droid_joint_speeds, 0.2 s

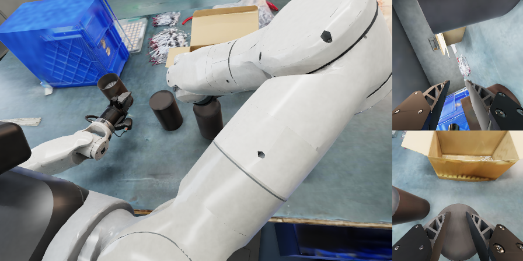R joints -151 57 132 -109 149 9 -41, 472 -110 164, 47 8 -88, 16 -99 0, 34. L joints 85 -32 -45 -111 58 37 -1, 486 216 145, 98 -10 -19, -14 34 -93, 33. Camera 26 -281 730, 48 26 -84, 22 -96 -18

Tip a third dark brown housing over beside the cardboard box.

[-0.01, 0.00, 0.00, 0.00, -0.01, -0.02, 0.00, 0.59, 0.00, 0.00, 0.00, 0.00, 0.00, 0.00, 0.00, 0.58]
